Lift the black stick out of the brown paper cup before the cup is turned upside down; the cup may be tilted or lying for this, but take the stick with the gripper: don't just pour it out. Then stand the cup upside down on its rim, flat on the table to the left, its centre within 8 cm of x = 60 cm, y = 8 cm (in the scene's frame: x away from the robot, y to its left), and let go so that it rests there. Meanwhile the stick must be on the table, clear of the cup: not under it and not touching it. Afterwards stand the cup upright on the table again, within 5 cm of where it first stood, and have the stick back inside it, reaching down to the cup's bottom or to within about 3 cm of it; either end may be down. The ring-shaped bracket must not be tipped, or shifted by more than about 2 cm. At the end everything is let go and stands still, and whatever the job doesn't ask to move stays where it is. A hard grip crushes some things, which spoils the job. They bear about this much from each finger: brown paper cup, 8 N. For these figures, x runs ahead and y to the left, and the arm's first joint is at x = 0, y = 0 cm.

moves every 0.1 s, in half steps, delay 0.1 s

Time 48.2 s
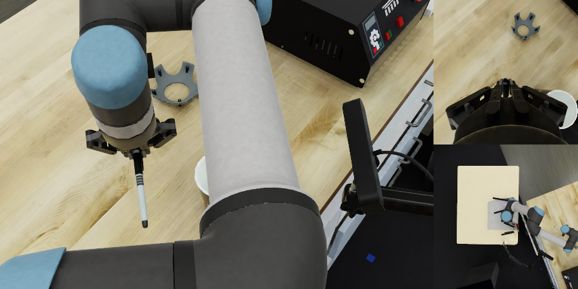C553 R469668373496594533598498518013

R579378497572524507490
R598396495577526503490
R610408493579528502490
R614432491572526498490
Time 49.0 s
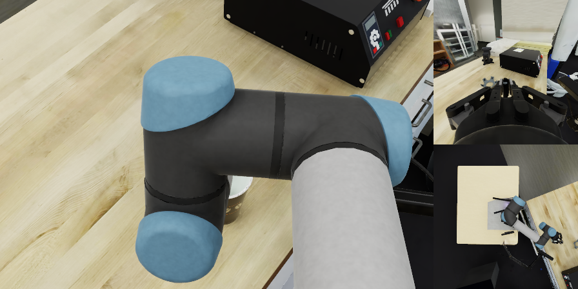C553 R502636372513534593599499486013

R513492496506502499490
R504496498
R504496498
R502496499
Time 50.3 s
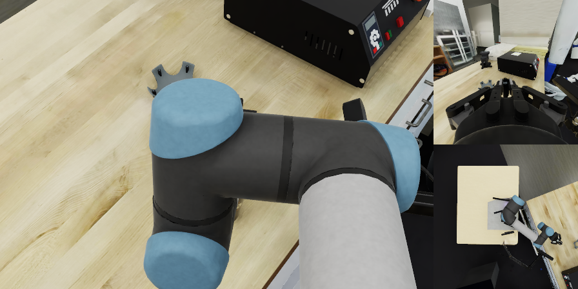C553 R505637371515529594599500485013

R499594494
R499600494
R497590495
R498578496
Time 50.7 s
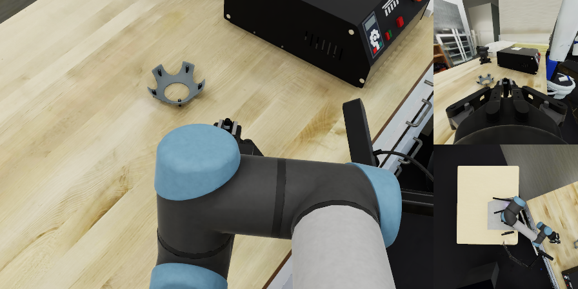C553 R505652371515529595599500485013

R498554496
R498542496
R499526498
R498520501
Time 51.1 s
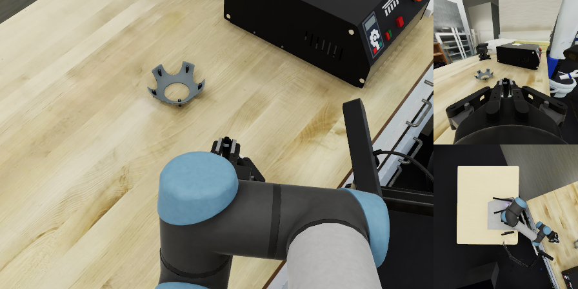C553 R505660370515529595599500485013

R497512499498500501525
R499510498498500501525
R499508498498500501525
R499506498500500500516
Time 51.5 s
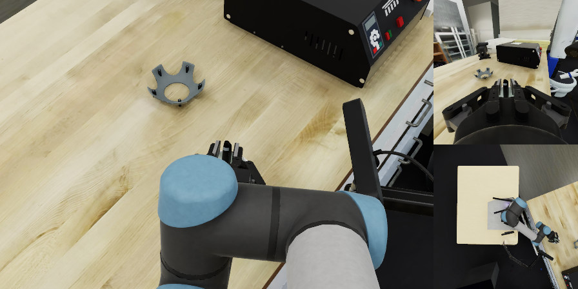C553 R505662370515529594599500484029

R497506499
R498504501
hold
hold
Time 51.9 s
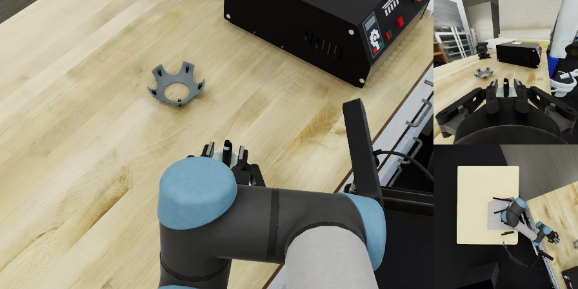C553 R504662370515529594599500484038

hold
R499496494
R497492486
R495482462
R491474444
R487468413500500500540
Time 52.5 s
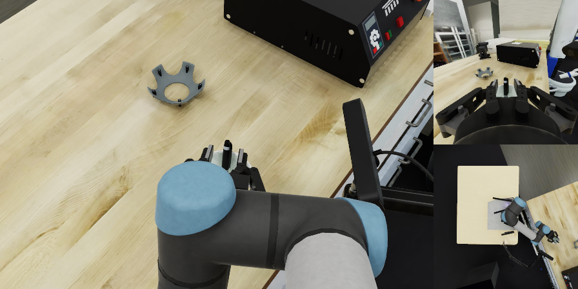C553 R504661366515529594599500484038

R482468395500500500540
R482472386500500500540
R481476393500500500534
R487484422500500500522
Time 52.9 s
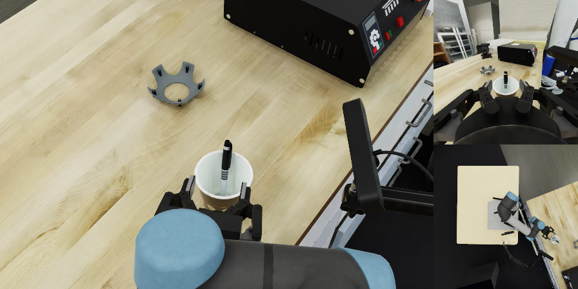C553 R501656348515530594599500484070

R491488444500500500509
R497494475
R498496487
hold
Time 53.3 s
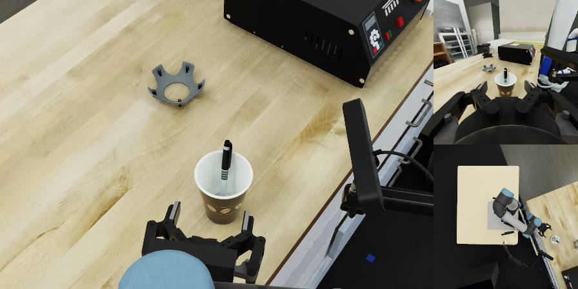C553 R500654339515530594599500485085

hold
hold
hold
hold
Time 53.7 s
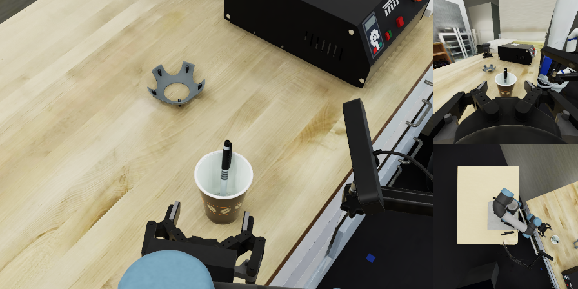C553 R500654339515530594599500484085

hold
hold
hold
hold
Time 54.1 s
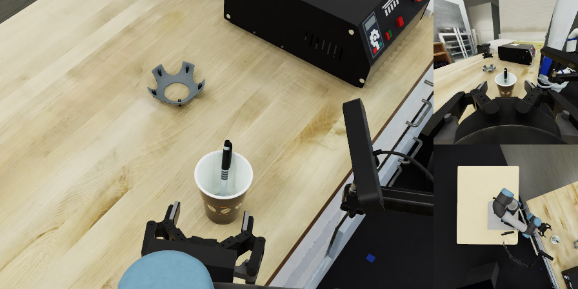C553 R500654339515530594599500484085

hold
hold
hold
hold
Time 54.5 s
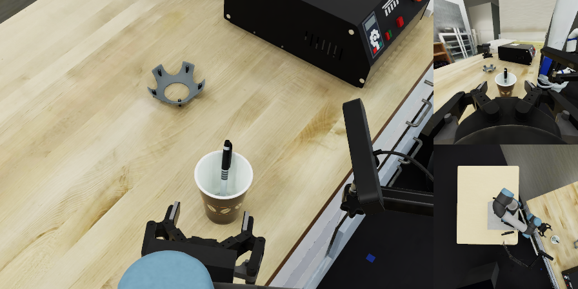C553 R500654339515530594599500484085

done
